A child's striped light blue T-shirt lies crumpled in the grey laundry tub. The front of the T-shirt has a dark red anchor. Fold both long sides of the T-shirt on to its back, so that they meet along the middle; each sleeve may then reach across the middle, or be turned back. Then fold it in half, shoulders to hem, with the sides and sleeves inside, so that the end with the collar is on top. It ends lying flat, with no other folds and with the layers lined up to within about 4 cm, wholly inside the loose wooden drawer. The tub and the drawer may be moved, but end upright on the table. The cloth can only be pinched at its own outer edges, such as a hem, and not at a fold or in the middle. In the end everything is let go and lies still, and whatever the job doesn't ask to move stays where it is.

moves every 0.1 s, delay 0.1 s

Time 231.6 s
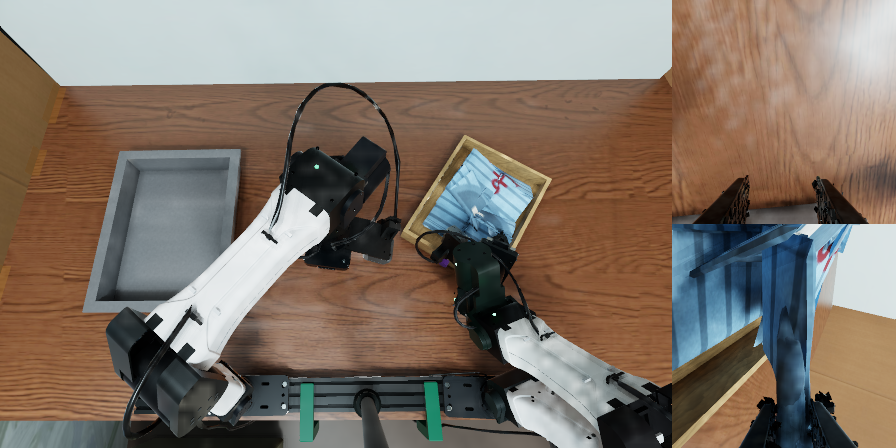C570 R582676309550544574510412546012 L496653295500600499487499401027

R493505501499502504490
R493506501498502504490
R493506502498502504490
R493505503498502504490
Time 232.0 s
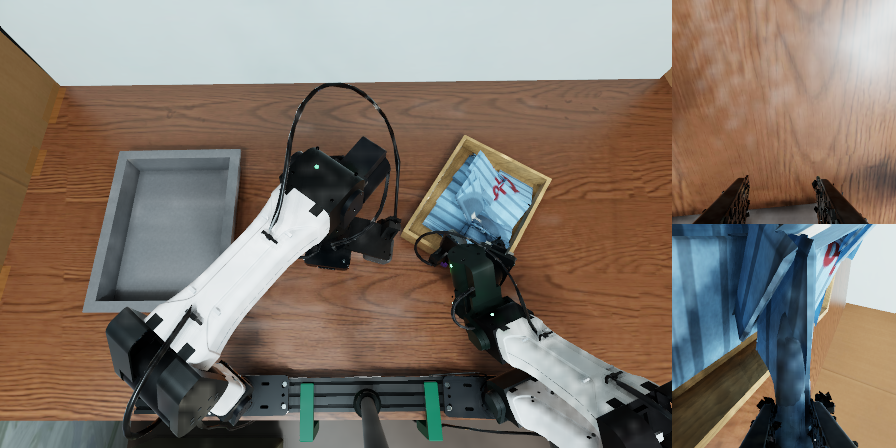C570 R581679307550548572514413548012 L496653295500600499487499401027

R494502504
R494500505
R494499506
R494499506
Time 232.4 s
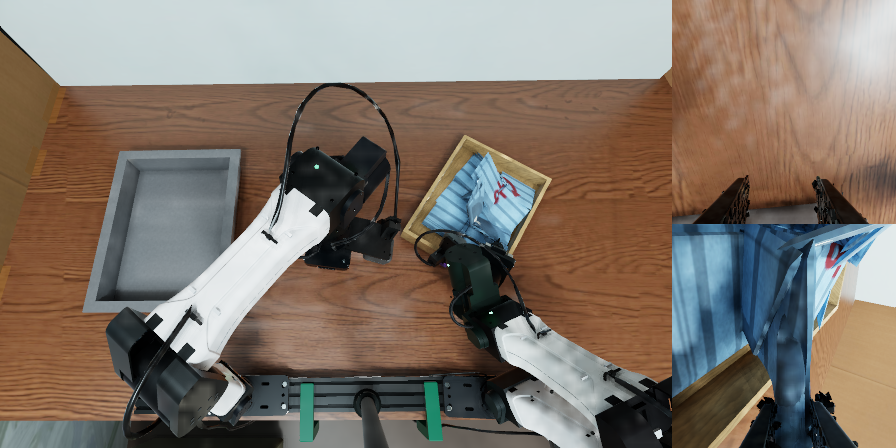C570 R581680306551550570517414548012 L496653295500600499487499401027

R494499506
R495499506
R496499505
R498500503
